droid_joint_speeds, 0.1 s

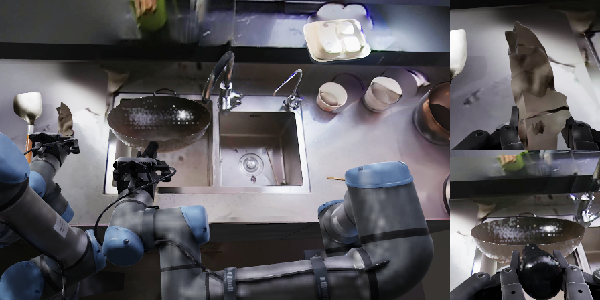R joints 4 -102 -87 -89 37 99, 301 126 559, 80 -3 -60, -3 -100 0, 36. L joints -62 -112 -157 45 70 20, 474 451 282, 77 2 -64, -1 -100 -3, 40. Camera 0 0 1396, 36 -9 -93, -4 -100 8

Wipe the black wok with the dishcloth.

[0.10, 0.07, -0.23, 0.10, -0.09, 0.08, 1.00, 0.07, -0.21, 0.06, 0.12, -0.08, -0.01, 0.98]
